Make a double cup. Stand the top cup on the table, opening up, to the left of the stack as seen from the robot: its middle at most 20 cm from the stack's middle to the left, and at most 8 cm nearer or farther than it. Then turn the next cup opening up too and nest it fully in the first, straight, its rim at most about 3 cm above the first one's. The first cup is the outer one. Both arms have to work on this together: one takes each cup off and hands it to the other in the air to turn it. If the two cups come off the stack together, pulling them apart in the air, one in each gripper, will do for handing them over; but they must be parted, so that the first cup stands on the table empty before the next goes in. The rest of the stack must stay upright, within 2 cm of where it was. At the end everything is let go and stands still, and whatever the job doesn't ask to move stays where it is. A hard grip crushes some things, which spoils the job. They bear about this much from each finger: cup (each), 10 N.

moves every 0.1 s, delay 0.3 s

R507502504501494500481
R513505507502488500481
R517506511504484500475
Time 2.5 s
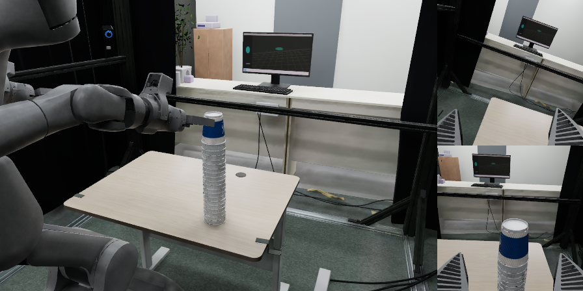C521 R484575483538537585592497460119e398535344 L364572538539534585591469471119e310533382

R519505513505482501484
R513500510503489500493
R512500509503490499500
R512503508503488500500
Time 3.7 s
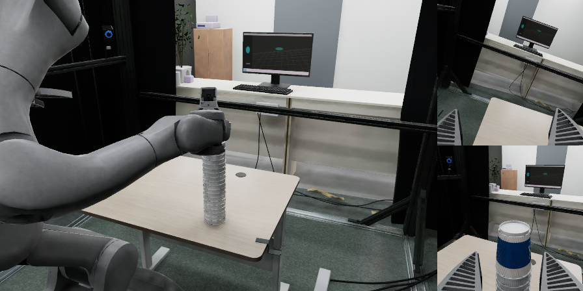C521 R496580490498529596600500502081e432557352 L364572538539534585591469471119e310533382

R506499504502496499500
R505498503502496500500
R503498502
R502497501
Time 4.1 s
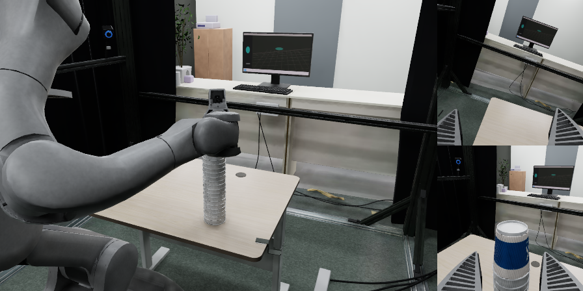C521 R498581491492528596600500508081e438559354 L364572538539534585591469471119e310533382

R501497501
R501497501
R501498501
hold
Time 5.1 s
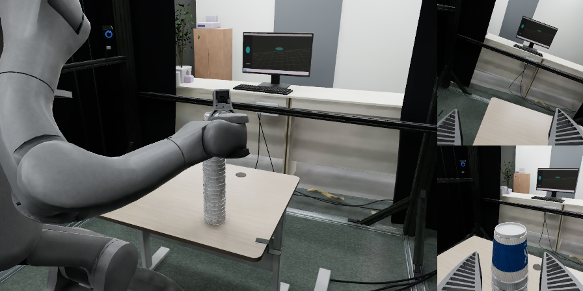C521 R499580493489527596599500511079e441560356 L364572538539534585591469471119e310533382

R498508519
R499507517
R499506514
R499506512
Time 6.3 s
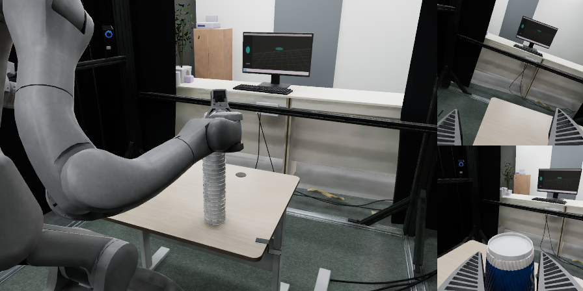C521 R498583510489526596599500511073e446565366 L364572538539534585591469471119e310533382

R499504501
R499505500
R499505500
R499504500
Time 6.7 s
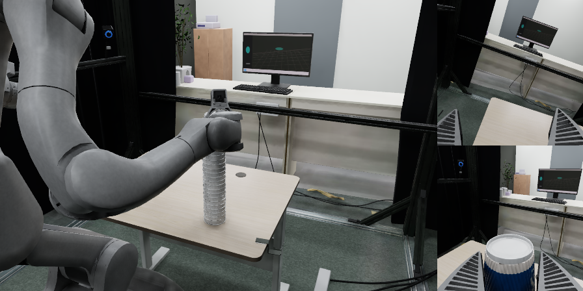C521 R498584511489526596599500511073e447566366 L364572538539534585591469471119e310533382

R500503500
hold
hold
hold
hold
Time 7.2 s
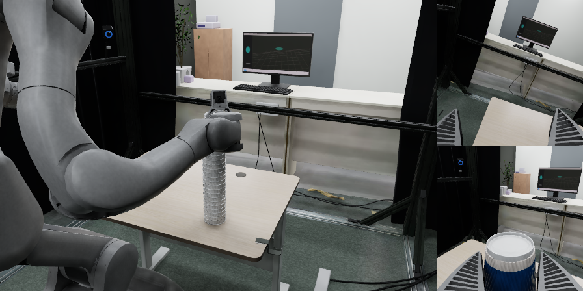C521 R497585511489527596599500511073e447566367 L364572538539534585591469471119e310533382

R500500500500500500491
R500500500500500500491
hold
hold
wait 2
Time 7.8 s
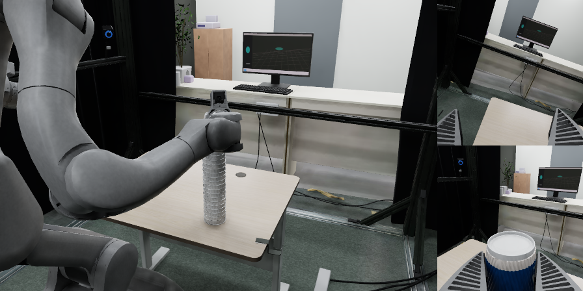C521 R497585511489527596599500511066e447566367 L364572538539534585591469471119e310533382

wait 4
R500486500 L515497497502505498495
R500472500 L530494494504509495495
R500469500 L531494494504509495495e472502512
R499469500 L530494494504509495495e466504516
R499464500500500502500 L533495493505511496495
R499461500501500503500 L534494494505511495495
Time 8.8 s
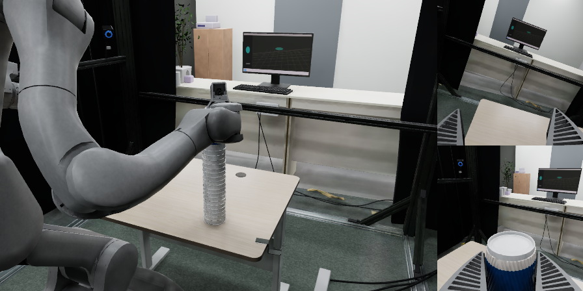C521 R498579511489527596599500511066e448565366 L371570537547530583587467463113e308534383

R499473500 L524494496503507496495
R491480504501499506500 L526493496504508496495e486510516
R483480508502498511500 L533492494505511494495e485515521
R482479509503498512500 L537492493505512494500
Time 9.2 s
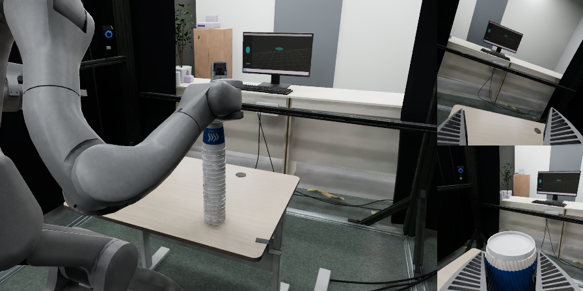C521 R497566511489527596599503511066e452565367 L383568534559522578579464450105e299537389

R480485510503499512500 L536492493505511494500
R476491511502499512500 L537491493506512494500
R473495511502498512500 L535491494506511494500
R485495506501500513500 L535491494505511494500
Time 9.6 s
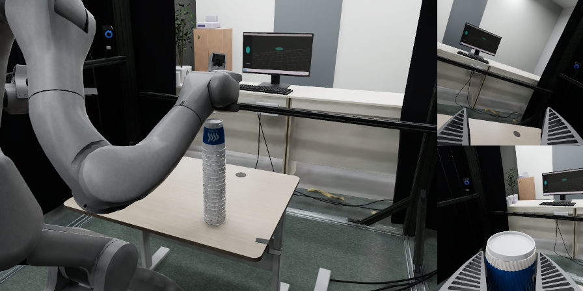C521 R491560514483523596598517513066e453567372 L396566531571513569568462438099e295543396

R496496502499502514500 L536491494505512494500
R501497500498502513500 L534491494506512494500
R501497500498502513500 L534490494506511494500
R502497500498503513500 L535490494505511493500
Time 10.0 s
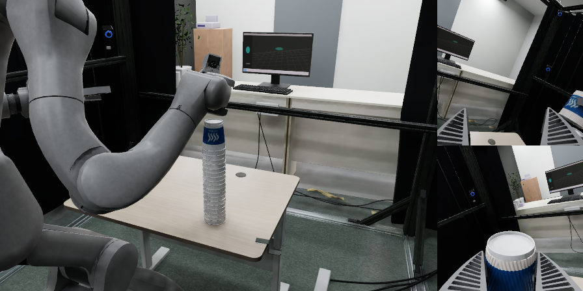C521 R483559517479519596593534514066e450569377 L410564528582502557554462425099e295551406

R501497500498503513500 L534490495505511494500
R501496500498503513500 L534491495506511494500
R501496500498502513500e503501508 L535490494506512494500
R500496500498502513500e506499502 L534490495506511494500
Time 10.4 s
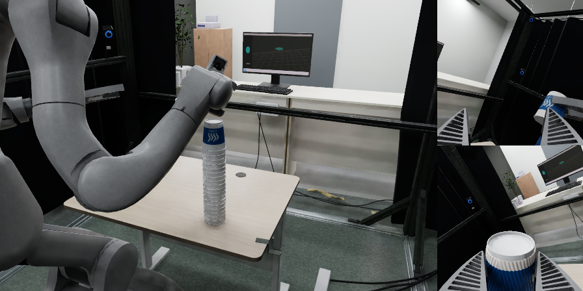C521 R483559517479519596586551509066e449572383 L425561525590492543538463415099e298560418

R504500499497503512500 L534489495506511494500
R502500499498503512500 L534491495505511494500
R501497500499502511500e502499499 L530491496505510495500
R501497500499501508500e508496486 L521492498504506496500
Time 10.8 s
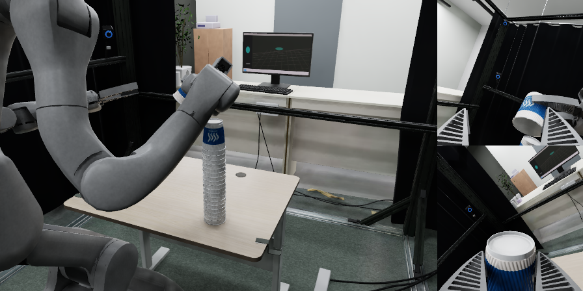C521 R483558517478518596575566504066e449573387 L439558522594482527520467408099e303567432

R503501499498502507500 L517493499503505496500
R501500499499502507500 L517495497502505497500
R500499500499501506500e507494481 L515495498502504498500
R500498500500501505500e510491475 L512495498502504498500
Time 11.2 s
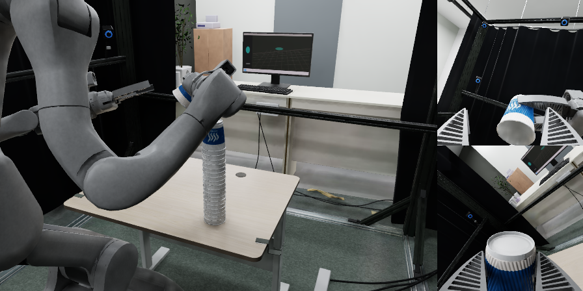C521 R483558517478518596565576501066e451572388 L450556519596474514507471404099e309572443

R502502498499501504500 L510496499502503498500
R500501499499501504500 L508497499502502498500
R501500500499501503500e506494487 L507497498
R500498500500500503500e507493485 L506498498501502499500
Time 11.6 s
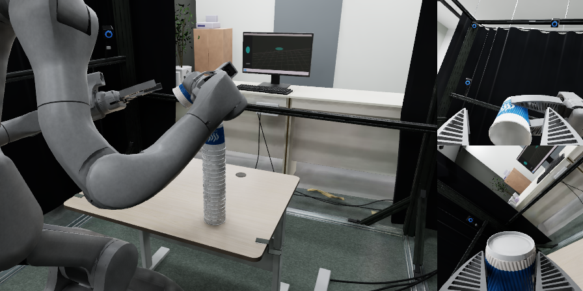C521 R483558517479517596559581499066e453571382 L455554518596472508500473404099e314573449

L506498498
R500499499500501503500 L506498499501502499500
R499498499500501503500 L505498499
R500499500498503515500 L503498499
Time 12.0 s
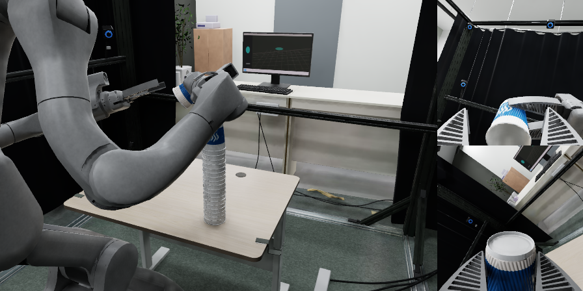C521 R483558517479518596556583497066e455569379 L457554518595470506498475403099e316574451

R499498500495505527500e501496490 L502499499
R503501499493506530500e502494486 L501499499
R504503499493506530500
R504503499493506530500
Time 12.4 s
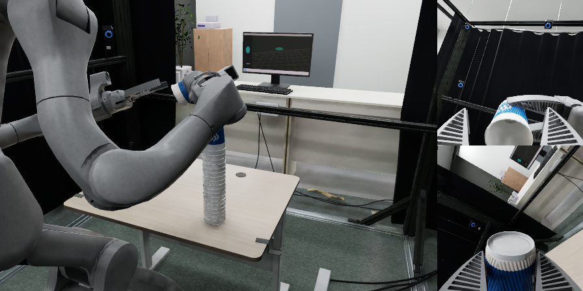C521 R482557517478516596542590494066e455569378 L459553518595469504496475403099e317574453

R503503499493506530500
R502503499493506530500
R502502499493506530500
R502501499496504518500
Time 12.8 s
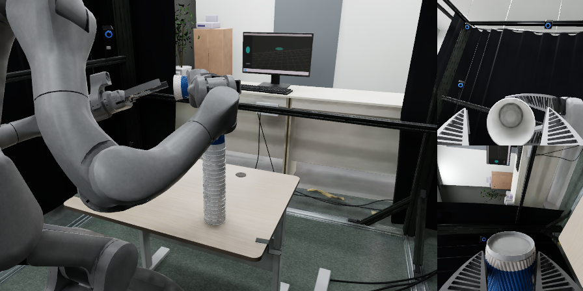C521 R482557517478516596499599484066e454567373 L459553518595469504496475403099e317574453

R501501500499502506500
hold
hold
hold
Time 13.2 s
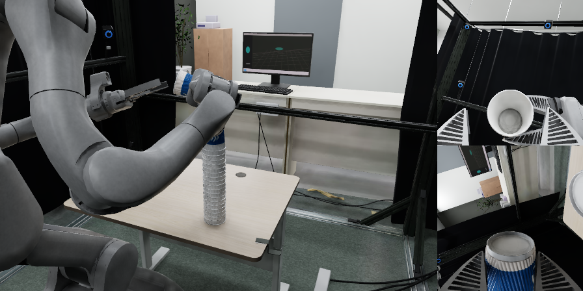C521 R483558517479516596468592478066e452567371 L459553518595469504496475403099e317574453

hold
hold
hold
hold
L511499499500500500491
